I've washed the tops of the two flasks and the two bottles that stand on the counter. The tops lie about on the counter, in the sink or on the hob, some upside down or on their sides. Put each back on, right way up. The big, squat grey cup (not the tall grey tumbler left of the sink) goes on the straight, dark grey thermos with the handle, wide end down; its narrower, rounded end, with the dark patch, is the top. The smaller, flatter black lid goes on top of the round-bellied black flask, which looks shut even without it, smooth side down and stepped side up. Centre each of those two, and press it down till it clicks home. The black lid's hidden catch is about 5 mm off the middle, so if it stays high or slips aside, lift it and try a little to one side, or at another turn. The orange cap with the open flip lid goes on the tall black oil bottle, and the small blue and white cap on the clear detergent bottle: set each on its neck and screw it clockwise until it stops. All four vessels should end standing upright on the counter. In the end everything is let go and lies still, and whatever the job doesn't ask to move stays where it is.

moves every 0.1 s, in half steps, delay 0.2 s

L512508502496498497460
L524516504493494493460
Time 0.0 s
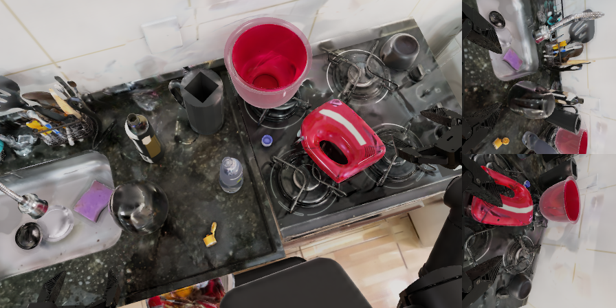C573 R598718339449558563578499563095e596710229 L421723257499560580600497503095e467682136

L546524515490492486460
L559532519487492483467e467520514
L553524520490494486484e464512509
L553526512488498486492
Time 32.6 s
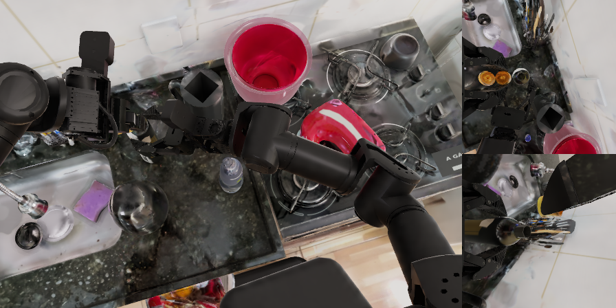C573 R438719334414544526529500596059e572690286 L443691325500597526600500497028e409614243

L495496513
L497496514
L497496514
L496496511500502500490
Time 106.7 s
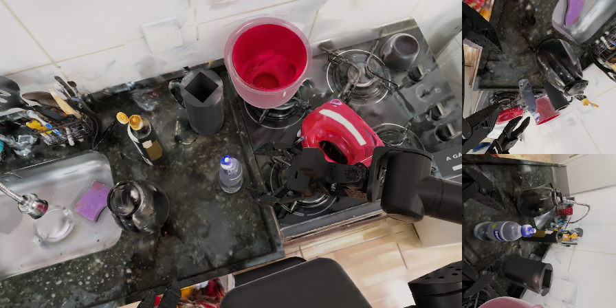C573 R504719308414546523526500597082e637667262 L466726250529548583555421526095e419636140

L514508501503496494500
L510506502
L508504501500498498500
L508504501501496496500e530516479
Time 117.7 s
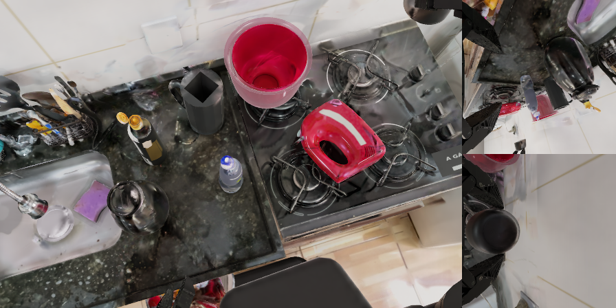C573 R606674398481566572597500525090e633640278 L473729251528543586547416526095e429646133

R469508504500494500490e492504511
R384528511498480502490e471514533
R268550509497460504490e443524563
R163560487497442504490e413530585
R269536483500460502490e439520556
R243532452500454502490e424516557
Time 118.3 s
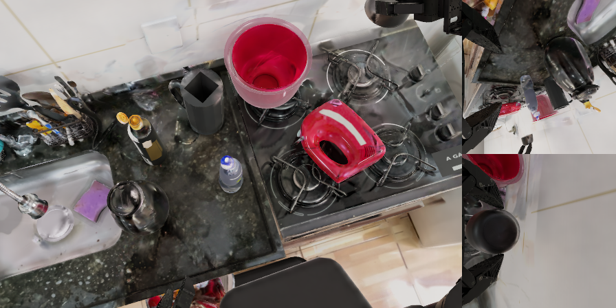C573 R568683399465567565589502546090e625643286 L473729251528543586547416526095e429646133

R183534412502440500490e396514566
R239528414500450502490e415512551
R270518394502454500490e417506541
R266518372506452499490e405500539
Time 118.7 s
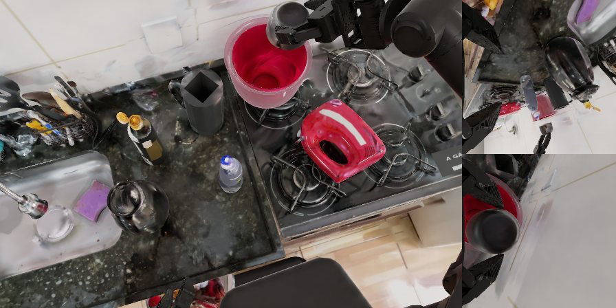C573 R521690387446567551571503571090e610646297 L473729251528543586547416526095e429646133

R312518385502458498490e425500529
R375512407502470498490e442498518
R416506439504480499490e457496512
R438504450502484500490e470498509
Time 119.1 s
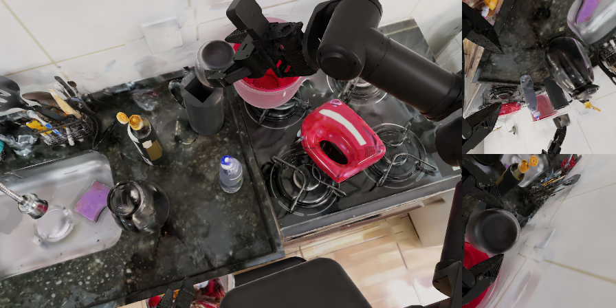C573 R483693366434567536548501588090e595647303 L473729251528543586547416526095e429646133

R484498489
R500496502
R500496502
hold
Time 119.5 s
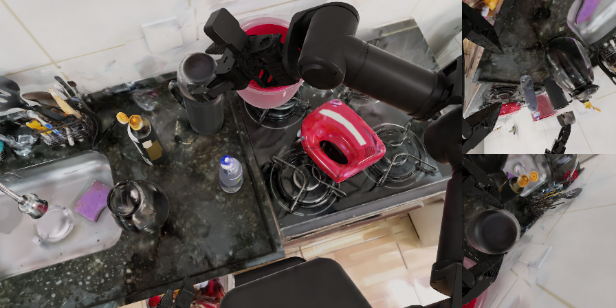C573 R475694359432566531542500591090e591647304 L473729251528543586547416526095e429646133

hold
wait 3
R500506500
R502512500
R502522498
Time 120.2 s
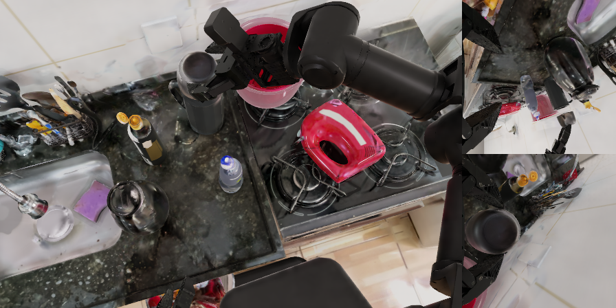C573 R475694360432566532542500591090e591647304 L473729251528543586547416526095e429646133

R505530497
R503532496
R503530496
R503530494496500497490
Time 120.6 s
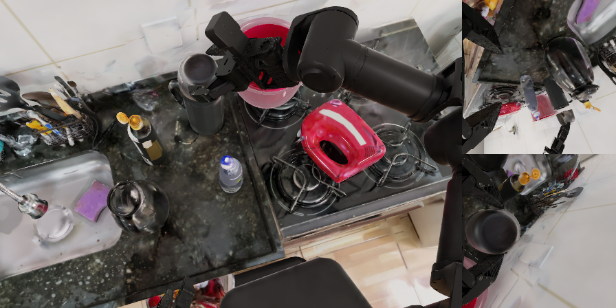C573 R475697360432566532542500591090e592648304 L473729251528543586547416526095e429646133

R505530493
R507528493496500497490
R510532492497500495490
R510530492497500495490
